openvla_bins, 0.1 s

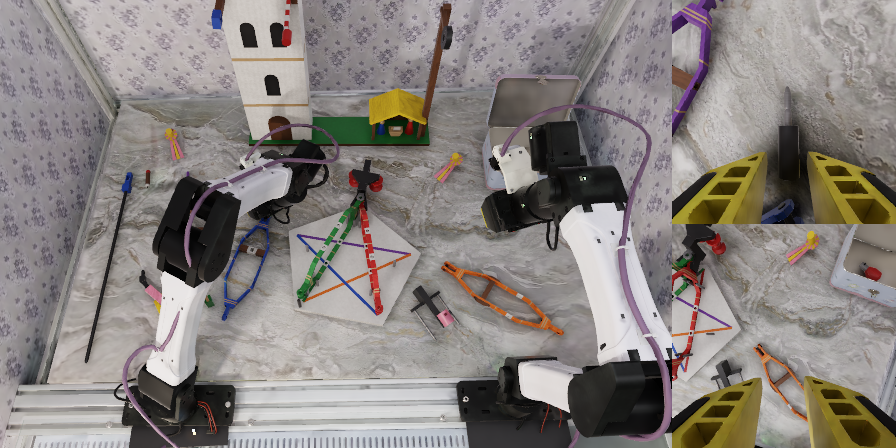R 288 -21 849, -11 9 99, 95 -27 13, 30. L -173 -48 1103, -49 10 87, 74 -48 47, 28. Camera 953, -2 -49 -87

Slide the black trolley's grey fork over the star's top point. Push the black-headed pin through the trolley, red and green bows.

128 128 128 128 128 128 82 128 128 128 128 128 128 0
